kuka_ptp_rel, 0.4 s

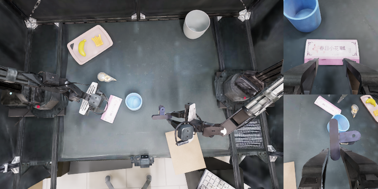R joints 45 -5 42 -72 50 83, -131 -108 149, 27 77 -58, 92 -2 40, 18. L joints 1 -11 69 74 -14 -55, -56 184 42, -24 -57 -78, -92 39 0, 46. Camera -175 12 897, 19 -1 -98, -4 -100 0

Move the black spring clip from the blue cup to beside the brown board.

R: PTP_REL {A1 4.84, A2 -0.93, A3 8.43, A4 -8.32, A5 -4.47, A6 16.69}
R: GRIP(0.6)
L: PTP_REL {A1 0.17, A2 -0.18, A3 -0.03, A4 1.16, A5 -0.05, A6 -1.00}
L: GRIP(47.4)
